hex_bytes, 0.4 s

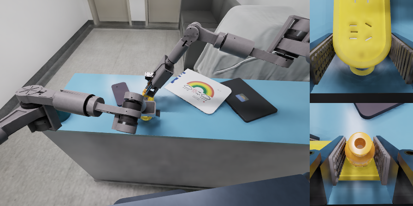R -46 486 487, -50 87 3, 6 0 100, 30. L -43 535 408, 3 86 51, 100 1 -6, 58. Base. Head -8 48. Camera 556, 0 75 67, 100 1 0

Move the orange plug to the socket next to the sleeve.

7D57FE84A7FB7FE7F8FFF800800800800800800CAA800800800800800
